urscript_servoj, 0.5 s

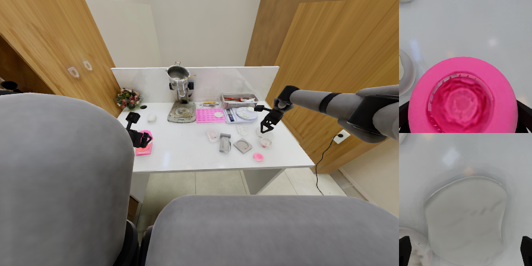R joints -62 36 -61 -55 18 45 -55, 582 -329 52, 7 7 -100, 73 -69 0, 89. L joints -47 89 -72 -112 74 6 2, 464 340 92, 68 -18 -71, -27 -96 -1, 75. Torso joints 560. Base. Camera 67 61 534, 70 0 -72, 0 -100 0
servoj([-1.0762, 0.6212, -1.0718, -0.9623, 0.3075, 0.7826, -0.9621]) # right
rq_move(4) # right
servoj([-0.8234, 1.5526, -1.2516, -1.9616, 1.2932, 0.1060, 0.0312]) # left
rq_move(43) # left
set_torso([0.560])
set_base([0.000, 0.000, 0.0000])

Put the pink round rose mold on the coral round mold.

servoj([-1.0757, 0.6193, -1.0709, -0.9623, 0.3070, 0.7808, -0.9667]) # right
rq_move(0) # right
servoj([-0.7949, 1.5862, -1.2684, -1.9452, 1.3213, 0.0482, 0.0479]) # left
rq_move(157) # left
set_base([0.000, 0.000, 0.0005])
